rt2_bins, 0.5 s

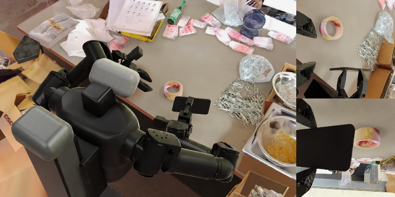R 525 -105 110, 92 24 -29, 26 13 95, 86. L 466 97 175, 42 -58 -70, -78 -62 5, 53. Camera -513 -576 1517, 52 37 -77, 58 -82 0

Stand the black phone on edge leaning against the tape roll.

0 129 143 135 145 93 125 83 140 64 129 133 141 88 110
